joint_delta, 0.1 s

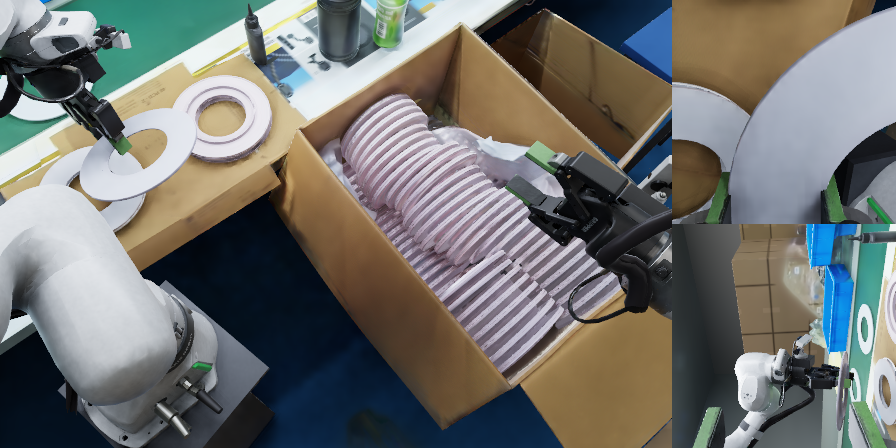R joints 1 -1 8 -146 102 98 -53, 434 17 320, 9 100 0, 0 0 -100, 72. L joints -14 -43 78 -148 31 111 32, 183 577 147, -2 -38 -92, 7 -92 38, 49. Camera 35 -7 863, 33 26 -91, 62 -78 0

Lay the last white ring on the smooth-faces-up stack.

R500505500503502500498501 L526512522505565543528461
